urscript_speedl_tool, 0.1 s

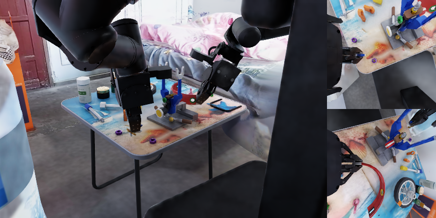R 140 425 1052, -49 87 -7, -15 0 99, 7. L -88 408 795, 10 99 4, 32 1 -95, 8. Camera 461, 0 40 92, 100 0 0

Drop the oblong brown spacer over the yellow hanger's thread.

speedl(in_tool([-0.012, -0.018, 0.001, 0.03, 0.06, -0.10]), a=5) # right
rq_move(255) # right
speedl(in_tool([0.000, 0.000, 0.000, 0.00, 0.00, 0.00]), a=5) # left
rq_move(255) # left
